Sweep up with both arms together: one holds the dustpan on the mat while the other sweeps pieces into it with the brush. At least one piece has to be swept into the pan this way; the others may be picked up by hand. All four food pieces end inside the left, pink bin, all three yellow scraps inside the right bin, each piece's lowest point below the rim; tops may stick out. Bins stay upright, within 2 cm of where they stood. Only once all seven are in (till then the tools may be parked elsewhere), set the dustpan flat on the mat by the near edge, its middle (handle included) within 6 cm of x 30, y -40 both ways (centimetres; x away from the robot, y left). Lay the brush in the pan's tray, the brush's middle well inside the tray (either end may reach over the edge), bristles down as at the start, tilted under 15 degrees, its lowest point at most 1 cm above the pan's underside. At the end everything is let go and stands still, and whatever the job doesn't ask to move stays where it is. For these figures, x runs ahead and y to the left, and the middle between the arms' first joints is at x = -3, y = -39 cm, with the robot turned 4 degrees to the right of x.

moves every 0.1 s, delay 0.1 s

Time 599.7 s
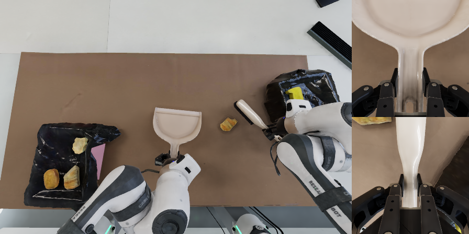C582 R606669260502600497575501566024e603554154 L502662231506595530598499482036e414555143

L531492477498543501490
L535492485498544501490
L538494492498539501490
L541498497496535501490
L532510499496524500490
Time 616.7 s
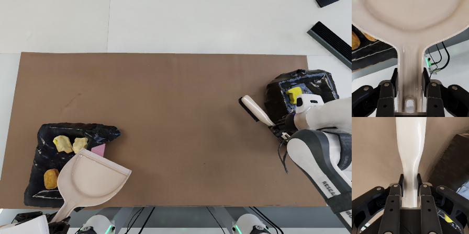C582 R609662263502600498575500566024e603553152 L420629189495599487592499460036e400569081

L582540510513506495490
L582539511512507494490
L583539511511507494490
L585539513510507493490
L588540515509507493490
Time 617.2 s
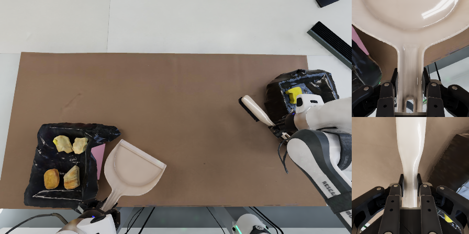C582 R609662263502600498575500566024e603553152 L449645193501600506587501451036e399569082

L590542516508508493490
L592543516507508493490
L587544514505507493490
L581545512503507492490
L561539507500505493490
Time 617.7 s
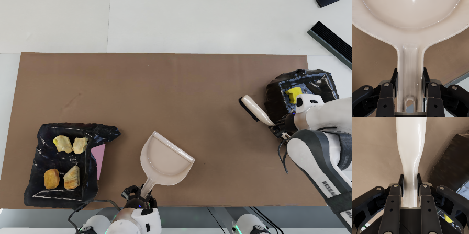C582 R609662263502600498575500566024e603553152 L477662200509598520582505443036e404562094

L543532504498503495490
L528523503497501496490
L521516503497500497490
L518513501
L516513500
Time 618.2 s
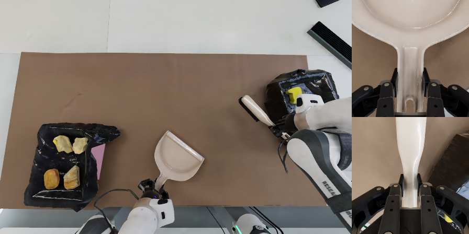C582 R609662263502600498575500566024e603553152 L484673201512597519581501441036e409557108

L515513500
L514514499
L513511499
L513508499
L512505499
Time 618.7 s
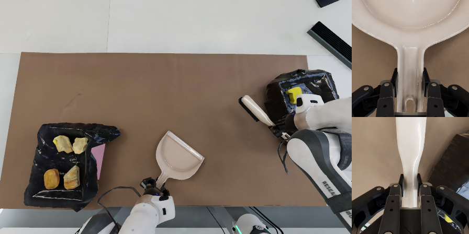C582 R609662263502600498575500566024e603553152 L485677201513597518581500441036e411556111

L512503499
L511502499
L511502499
L511502499
L511502499
L511501499
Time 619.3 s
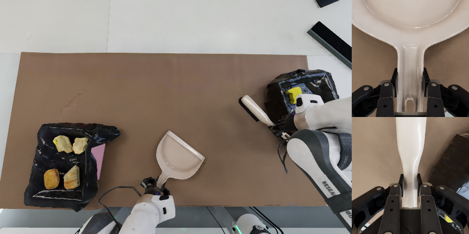C582 R609662263502600498575500566024e603553152 L485678201513597519581500442036e411555112

L509500499
L508500499
L505499499
L503499500
hold
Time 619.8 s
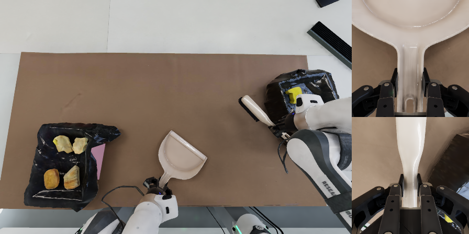C582 R609662263502600498575500566024e603553152 L488678201514598517581499441036e411555115

hold
hold
L498499500
L498499500
L498499500
L498499500
L498499500
L498499500
L498499500
L498499500
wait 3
R493500497 L498499499501500501531
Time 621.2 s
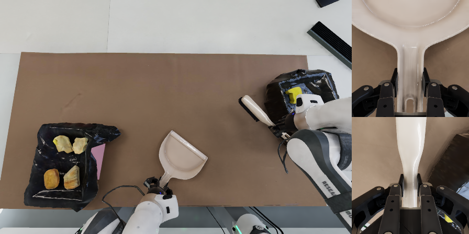C582 R609662263502600498575500566024e603553152 L488678201514597517581499441036e411555115

R486501493 L498499499501500501531
R467503482500501499490 L498499499501500500531
R451505471 L498499499501499500523
R434506458500502500490 L497491498500499501510
R425505448 L495482496
